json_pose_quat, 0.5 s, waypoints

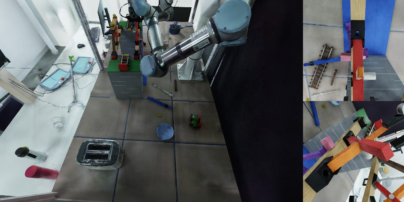R 612 -84 440, 31 81 -50, 46 33 82, 26. L 554 5 502, 3 -42 -91, 100 8 0, 34. Camera 384 1118 1019, 2 -57 -82, -100 -5 1
{"right": {"position": [0.612, -0.084, 0.440], "rotation": [0.012, 0.291, 0.815, 0.500], "gripper": 0.026}, "left": {"position": [0.554, 0.005, 0.502], "rotation": [0.158, 0.662, 0.717, -0.149], "gripper": 0.034}}

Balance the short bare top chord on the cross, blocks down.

{"right": {"rotation": [0.012, 0.291, 0.815, 0.501]}, "left": {"position": [0.554, 0.005, 0.507], "rotation": [0.160, 0.662, 0.717, -0.149]}}
